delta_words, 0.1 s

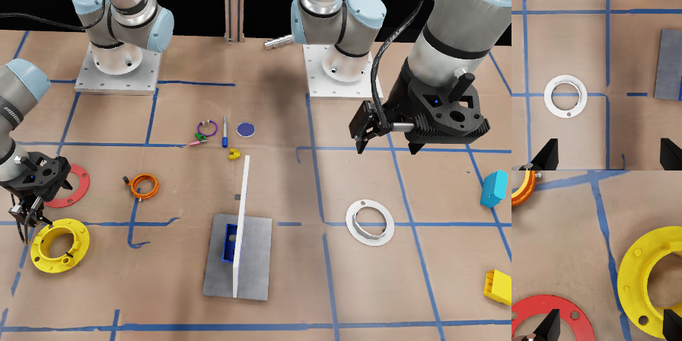R -421 745 308, 10 99 -6, -20 -3 -98, 88. L 247 460 306, 0 100 -7, -100 0 -2, 88. Camera 814, 5 87 49, 100 -6 0

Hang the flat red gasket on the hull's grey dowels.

R left 56 away 38 tipaway 3 cw 1 tipleft 6
